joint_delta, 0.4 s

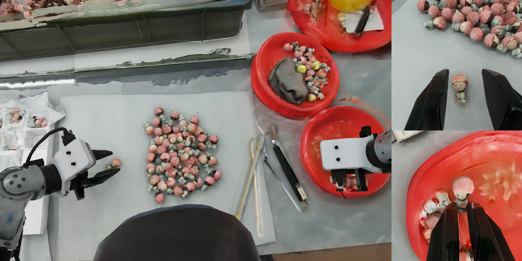R joints 6 -84 0 -7 10 7 67, 176 -300 34, 3 21 -98, 98 -18 -1, 8. L joints -21 67 -18 -6 -34 14 -56, 256 134 43, 23 -77 -59, -96 -29 1, 31. Camera 98 -4 675, 29 -5 -95, -17 -99 0

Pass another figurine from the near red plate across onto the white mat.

R464496408402643521530492 L382470478307449649578501
